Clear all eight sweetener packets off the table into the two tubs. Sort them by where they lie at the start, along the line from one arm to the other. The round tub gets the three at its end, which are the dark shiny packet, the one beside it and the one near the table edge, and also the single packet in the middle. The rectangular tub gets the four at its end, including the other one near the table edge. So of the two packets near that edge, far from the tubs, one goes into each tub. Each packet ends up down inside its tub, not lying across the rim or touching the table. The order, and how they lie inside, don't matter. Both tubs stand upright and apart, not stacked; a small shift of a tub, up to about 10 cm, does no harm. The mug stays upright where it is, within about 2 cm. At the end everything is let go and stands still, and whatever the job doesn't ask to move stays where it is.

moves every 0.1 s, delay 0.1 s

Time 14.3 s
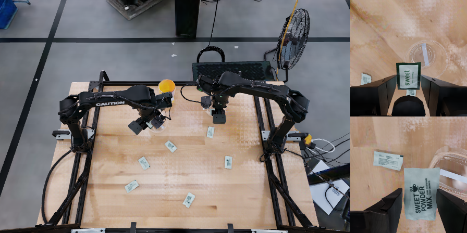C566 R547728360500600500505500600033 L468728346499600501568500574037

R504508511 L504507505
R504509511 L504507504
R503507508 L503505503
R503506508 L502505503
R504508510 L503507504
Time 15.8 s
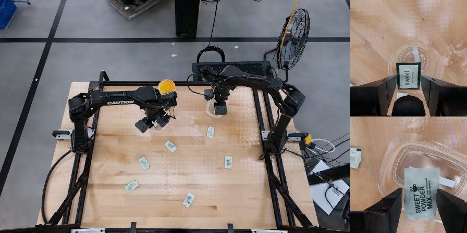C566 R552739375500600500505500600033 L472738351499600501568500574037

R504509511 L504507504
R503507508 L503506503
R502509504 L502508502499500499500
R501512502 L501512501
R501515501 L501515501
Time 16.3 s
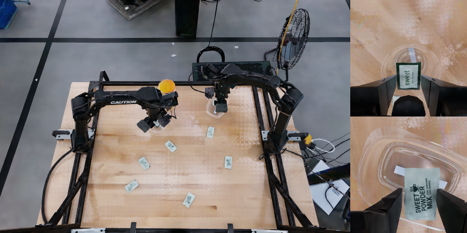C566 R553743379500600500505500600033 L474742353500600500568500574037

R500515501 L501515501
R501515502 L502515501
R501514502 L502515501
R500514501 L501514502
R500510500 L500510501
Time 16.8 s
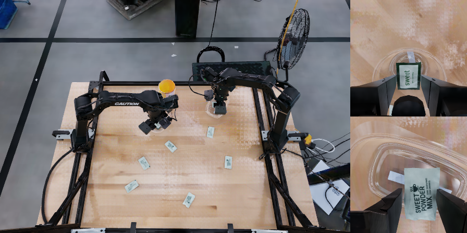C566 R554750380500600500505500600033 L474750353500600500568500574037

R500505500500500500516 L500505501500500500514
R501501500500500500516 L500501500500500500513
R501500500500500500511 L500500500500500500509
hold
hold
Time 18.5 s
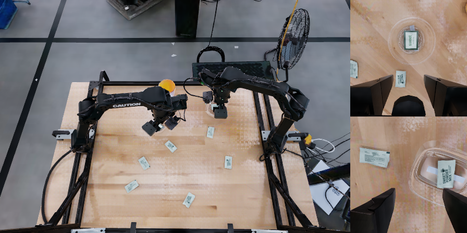C566 R549728365500600500505500600048 L482728344500600500568500574049

hold
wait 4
L513517489500502500500
L532551466500505500500
L534561458500506500500
L517536476
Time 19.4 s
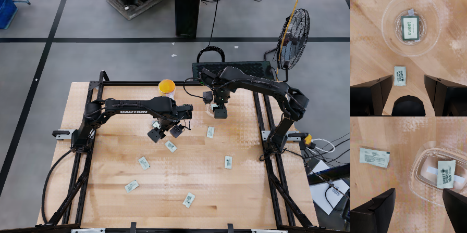C566 R549728365500600500505500600048 L489740336500600500571500570049

L504508495
hold
hold
hold
hold
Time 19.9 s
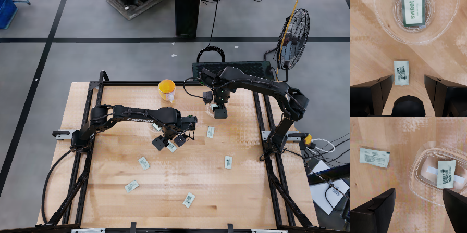C566 R549728365500600500505500600048 L492746332500600500572500569049

hold
R499501495500498500500
R496502489500497500500
R495503486500496500500
R495502486500496500500
R495503486500496500500
R495503486500496500500
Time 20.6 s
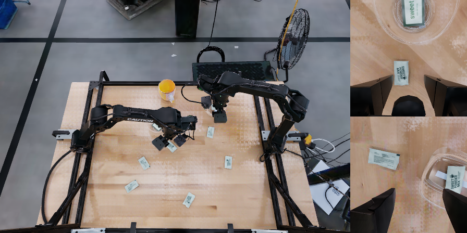C566 R547729360500600500498500600048 L492746332500600500572500569049

R495502486500496500500
R495502486500496500500
R497501491
R497502491500497500500
R496502489500497500500
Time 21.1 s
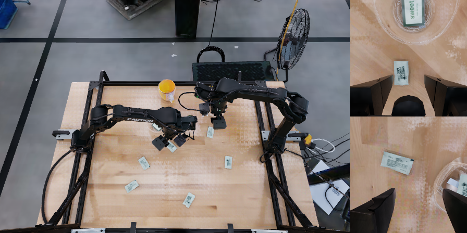C566 R544730354500600500492500600048 L492746332500600500572500569049

R495502486500496500500
R496502486500496500500
R496503486499496500500
R495502486500496500500
R495502486500496500500
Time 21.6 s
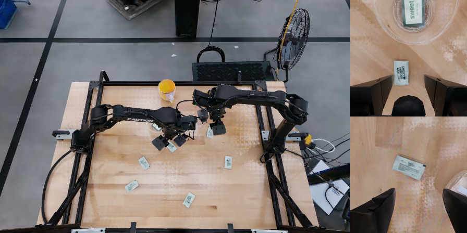C566 R542732347500600500485500599048 L492745332500600500572500569049

R495503485500496500500
R497502491
R500501498
hold
hold
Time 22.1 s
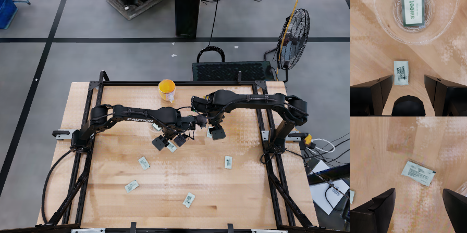C566 R541732343500600500481500598048 L492745332500600500572500569049

hold
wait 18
R505500498
R511501496500498500500
R514502495
R512502495
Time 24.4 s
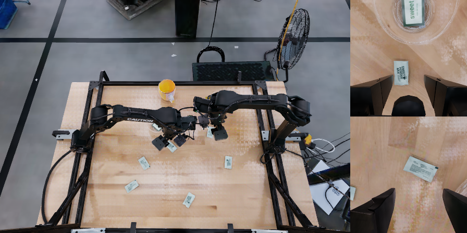C566 R544732342500600500480500598048 L492745332500600500572500569049

R511503494500494500500
R511503493500490500500
R512503492500488500500
R510502493500490500500
R510503492500490499500
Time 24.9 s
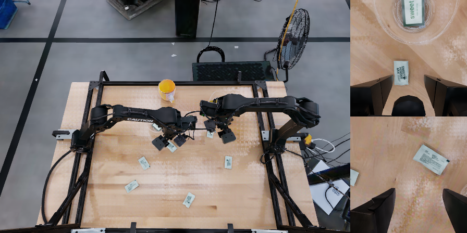C566 R549733339500600500468500595048 L492745332500600500572500569049

R510504491500489499500
R510504490500488500500
R508504491500490500500
R507504491500490500500
R507505489500490500500
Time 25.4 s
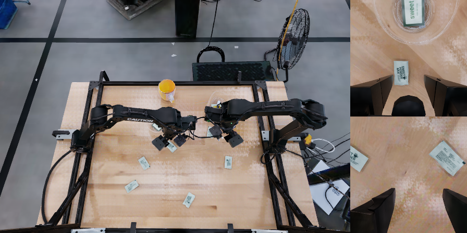C566 R554735335500600500451500587048 L492745332500600500572500569049

R507505488500489500500
R506504490500490500500
R506504489500490500500
R506505488500489500500
R505505487500488500500
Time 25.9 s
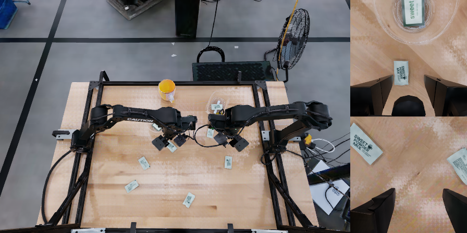C566 R557737329500600500436500577048 L492745332500600500572500569049

R504505489500490500500
R504505489500490500500
R504505488500489500500
R504505486500488500500
R503504488500490500500
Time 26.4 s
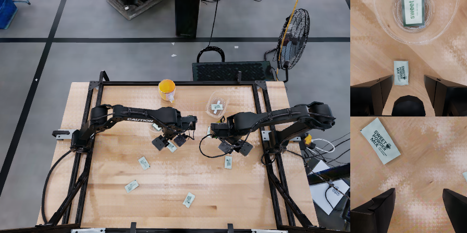C566 R559739323500600500422500563048 L492745332500600500572500569049

R503505489500491500500
R502505488500490500500
R502506487500489500500
R502505488500490500500
R502505489500491500500
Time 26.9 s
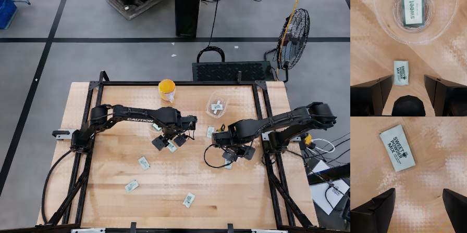C566 R561741317500600500412500548048 L492745332500600500572500569049

R502504490500492499500
R501504491500492499500
R501503493500493500500
R501503493500494500500
R501503494500495500500
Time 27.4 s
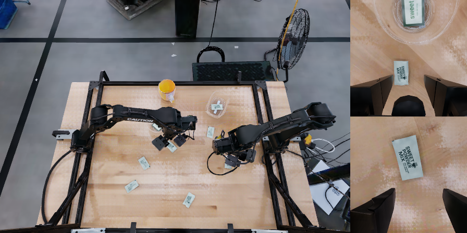C566 R561743313500600500407500536048 L492745332500600500572500569049

R501502495500496500500
R500502495500496500500
R500502495500496500500
R500503496500496500500
R501503496500496499500
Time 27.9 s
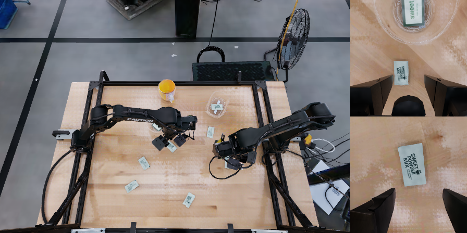C566 R561744310500600500404500529048 L492745332500600500572500569049

R501502495500496500500
R500502495500496500500
R500502495500496500500
R500502496500496500500
R500502495500496500500
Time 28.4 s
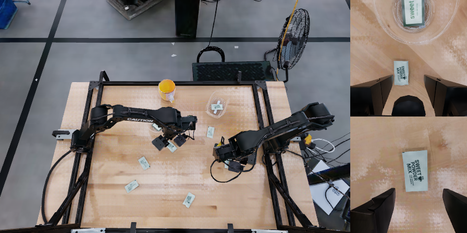C566 R562745308500600500403500522048 L492745332500600500572500569049

R501503496500496500500
R501502496500497500500
R501502498
hold
hold
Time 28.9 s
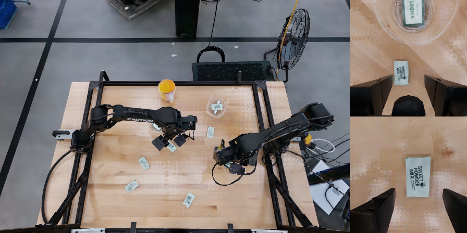C566 R562746306500600500402500517048 L492745332500600500572500569049

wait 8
R500504500 L500505497
R499508500 L501509493
R500511500 L500513490500499500500
R500511500 L500513491
R500511500 L500512491
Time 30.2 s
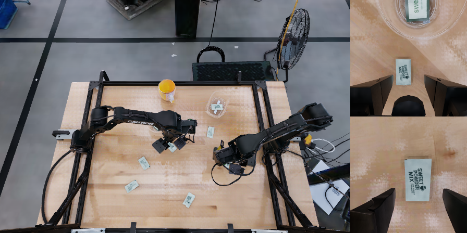C566 R562749306500600500402500518048 L492749330500600500572500570049

R499510500 L501512491500499500500
R499511500 L500513494
R500513500 L500515497
R500511500 L500514499
R500509500500499500495 L500511499500500501495
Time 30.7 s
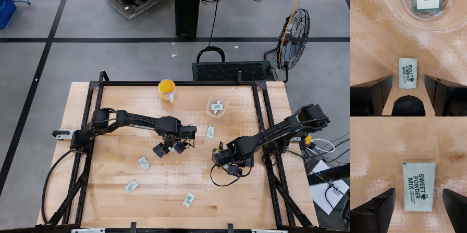C566 R562755306500600500402500518048 L492755327500600500571500570049

R500507500500499500495 L500508500500500501495
R500505500500500499493 L500506500500500500493
R500502500500500500493 L500504500500500500493
R500501500500500500493 L499502500500500500493
R500502500500500500493 L499503500500500501493
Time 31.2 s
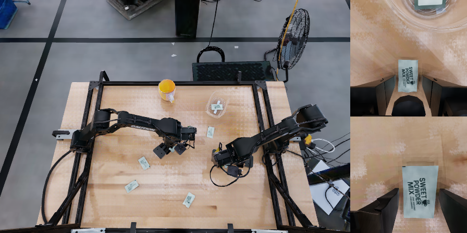C566 R562757306500600500401500517039 L492757326501600500571499570040

R500502500500500500493 L499503500500500501493
R500502501501500500493 L500503500500500500493
R501501501501500500493 L499503500500500500493
R500501502501500500493 L499503500500500501493
R500487511501500500495 L499489500500500501495
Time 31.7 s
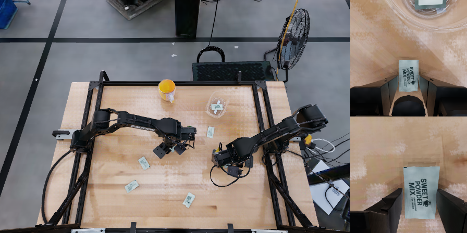C566 R562757306500600499401500517033 L492757326501600500571499570032

R499473520500500500495 L499473500500500501495
R496464532500500500506 L495465507500500500506
R496463540 L490463514
R495465546 L482467527
R496467547501500500500 L476469536
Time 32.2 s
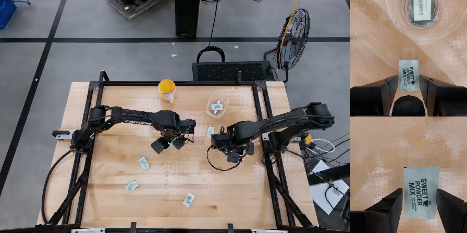C566 R560743320500600500402501518033 L490744330500600500571500571032

R496468548 L473471541
R495468548 L473471541
R497481529 L483483524
R499494510 L494494508
hold
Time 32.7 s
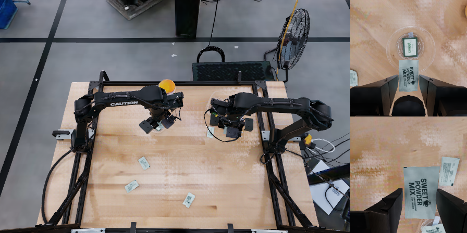C566 R558730339500600500401500517033 L479731347500600500571500571032

hold
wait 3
R497501507
R488504528
R482510556
R483516578501499500500
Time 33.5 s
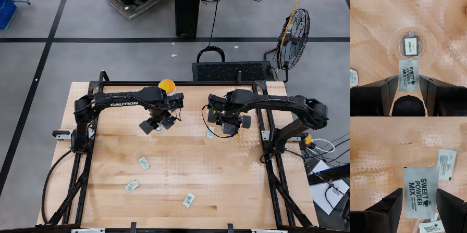C566 R555732346501600499402501518033 L479731346500600500571500570032

R493521586
R503521579
R507515553
R503506522
R500501505
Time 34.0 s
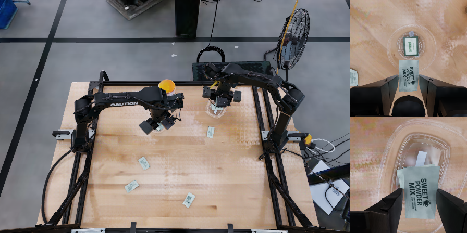C566 R553741380500600499401500517033 L479731346500600500571500570032

hold
hold
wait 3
L499505503
R500501500 L496510506
R500501500 L495512508
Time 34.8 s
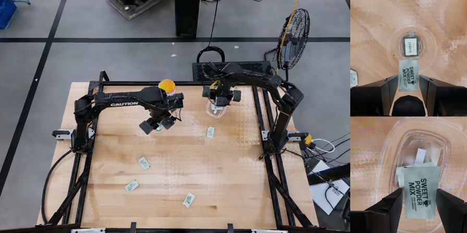C566 R553741380500600499401500516033 L479732347500600500571500571032

R500501500 L495511508501500500500
R501502499 L495511508
R501502500 L495512508
R500502500 L495512508
L495512508
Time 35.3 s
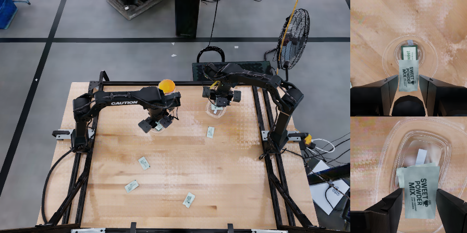C566 R553742380500600499401500517033 L476738351500600500570500571032

L497507506
R500501500501501500500 L498503503
hold
R500505500 L499506501
R500510500 L499512502
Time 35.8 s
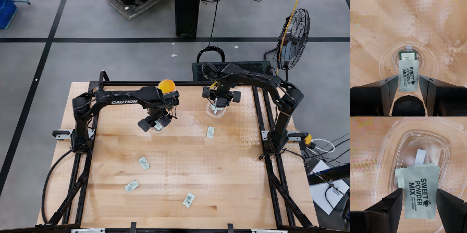C566 R553743380500600500402500517033 L475741353500600500570500571032

R500514500 L499515501
R500515500 L499515501
R500514500 L499515502
R500513500 L498516502
R500512500 L499514502
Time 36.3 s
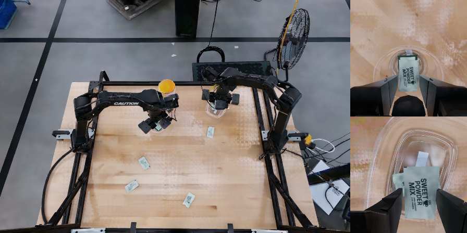C566 R553749380500600500402500517033 L475748353500600500570500571032

R500507500500500500516 L500507501501500501518
R500502500500500500516 L500502500501500501518
R500500500500500500512 L499500500500500500512
hold
hold
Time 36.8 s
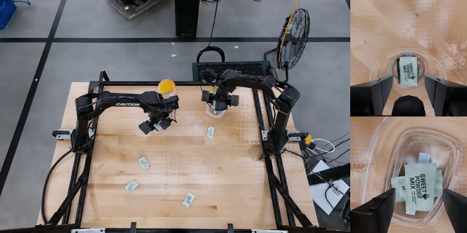C566 R553751380500600500402500517048 L475751354500600501571500571049

hold
hold
R500481499500502500500 L500482499
R500463497500505500500 L499463497
R496458487500512501500 L495458487
R493463476499518501500 L492463476
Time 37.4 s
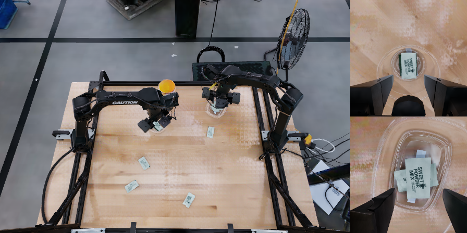C566 R553742379500600500403500522048 L474742353500600501571499571049

R489466465499520501500 L490467464
R488466458499520501500 L488467459
R493480473500512500500 L492480474
R498493492500505500500 L498493493
L500501502
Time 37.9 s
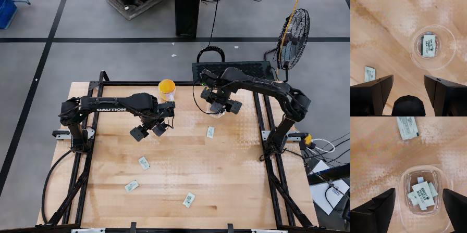C566 R549728365500600500413500549048 L471728338500600501570499571049

hold
hold
hold
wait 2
R493511488500495500500
R480536461500484500500
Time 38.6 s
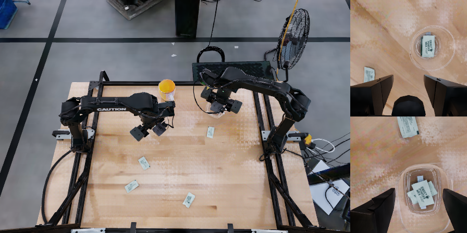C566 R549729365500600500412500548048 L471728338500600501570499571049

R477554436500476500500
R486547442500479500500
R496522472500490500500
R499505495
hold
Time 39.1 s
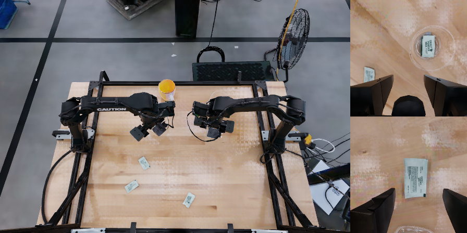C566 R542746345500600500403500523048 L471728338500600501570499571049

hold
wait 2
L500505494500502500500
L498517478500506500500
L494532459499510500500
L489539451499513500500
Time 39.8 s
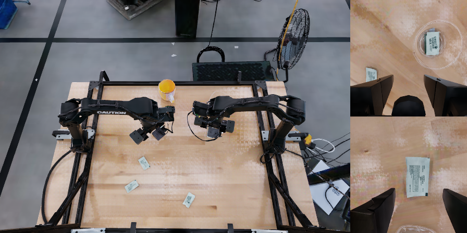C566 R543746345500600500403500523048 L470733333500600501574499567049

L485537455499512500500
L487525469500508500500
L493511487
L499501498
hold
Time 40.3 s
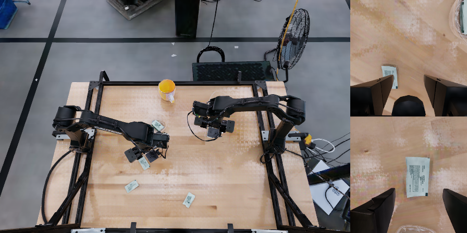C566 R543746345500600500403500523048 L465745317500600500583500556049

hold
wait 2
R500502500 L498503495
R500505500 L496507490
R500507499 L495509488
R500507500 L495508488
